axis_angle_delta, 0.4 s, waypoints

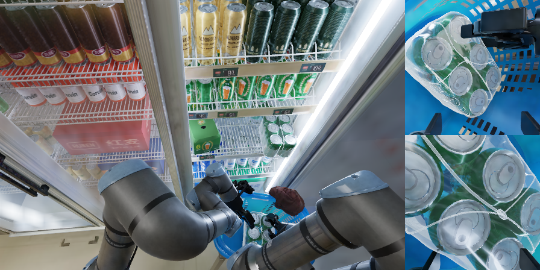R 323 -331 -197, 33 22 -92, 79 47 40, 87. L 321 -196 -97, -47 -48 -74, -60 -44 67, 87. Camera 73 2 890, 60 0 -80, -1 -100 0

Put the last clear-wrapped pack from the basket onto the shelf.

right position: -0.2 0.5 -0.5; rotation: 0.37 -0.39 0.84 10.2; gripper: 8.8
left position: -1.5 0.4 -2.7; rotation: -0.37 -0.93 0.04 0.8; gripper: 8.8
